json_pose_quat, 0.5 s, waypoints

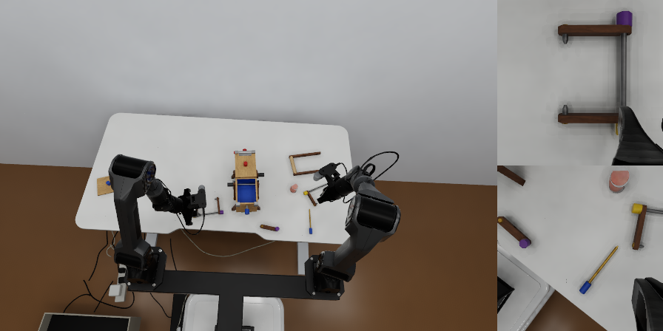R 271 -313 191, 12 27 -96, 58 -80 -15, 0. L 227 170 69, 6 -36 -93, -98 -19 1, 27. Camera -146 -27 1200, 47 0 -89, 5 -100 2
{"right": {"position": [0.271, -0.313, 0.191], "rotation": [0.112, -0.943, -0.297, -0.098], "gripper": 0.000}, "left": {"position": [0.227, 0.170, 0.069], "rotation": [0.121, 0.760, -0.623, 0.141], "gripper": 0.027}}

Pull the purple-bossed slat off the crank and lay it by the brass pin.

{"right": {"position": [0.273, -0.318, 0.191], "rotation": [0.100, -0.946, -0.291, -0.104]}, "left": {"position": [0.230, 0.165, 0.072], "rotation": [0.127, 0.755, -0.626, 0.150]}}
